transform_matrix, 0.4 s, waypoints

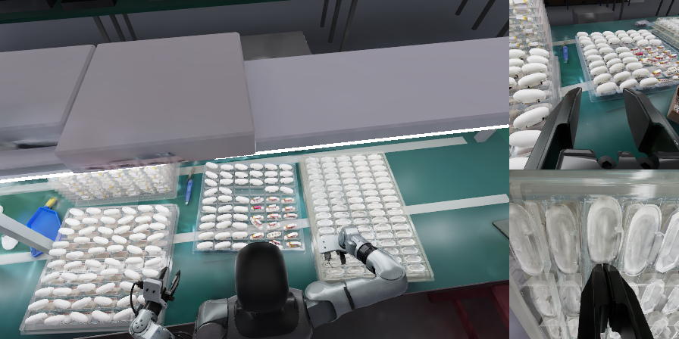R 195 -291 91, 0 -2 -100, 100 -6 0, 0. L 153 288 195, 91 -32 -27, -33 -94 1, 40. Camera -89 20 1079, 57 -3 -82, -9 -100 -3
right matrix: 0.055 0.998 -0.004 0.195 0.998 -0.055 -0.020 -0.291 -0.020 -0.003 -1.000 0.091; gripper: 0.000
left matrix: 0.259 -0.332 0.907 0.153 -0.079 -0.943 -0.322 0.288 0.963 0.012 -0.270 0.195; gripper: 0.040

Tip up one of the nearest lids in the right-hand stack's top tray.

right matrix: 0.052 0.999 0.002 0.194 0.988 -0.052 0.143 -0.286 0.143 -0.005 -0.990 0.084
left matrix: 0.257 -0.331 0.908 0.153 -0.080 -0.943 -0.322 0.288 0.963 0.010 -0.269 0.195
